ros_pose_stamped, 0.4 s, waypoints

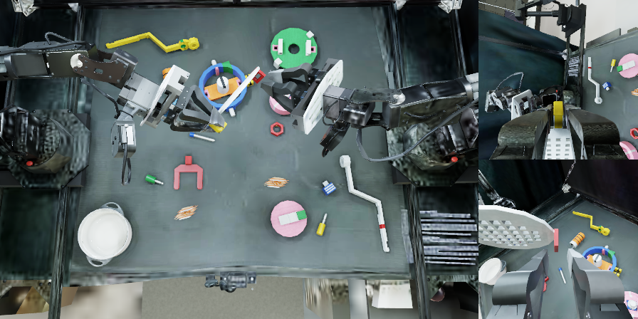R 40 -58 334, 39 82 -41, 80 -53 -30, 21. L -53 34 375, -37 -84 -39, -7 44 -89, 10. Camera -264 -1 990, 24 0 -97, -1 -100 0
right_pose: {position: {x: 0.0397, y: -0.0581, z: 0.3345}, orientation: {x: -0.775, y: -0.326, z: -0.403, w: 0.361}}
right_gripper: {position: 0.0207}
left_pose: {position: {x: -0.0535, y: 0.0339, z: 0.3751}, orientation: {x: -0.071, y: -0.830, z: 0.523, w: 0.178}}
left_gripper: {position: 0.0097}

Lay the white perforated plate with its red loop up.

right_pose: {position: {x: 0.0399, y: -0.0566, z: 0.3408}, orientation: {x: -0.774, y: -0.325, z: -0.403, w: 0.363}}
right_gripper: {position: 0.0196}
left_pose: {position: {x: -0.0535, y: 0.0340, z: 0.3748}, orientation: {x: -0.071, y: -0.830, z: 0.523, w: 0.178}}
left_gripper: {position: 0.0000}
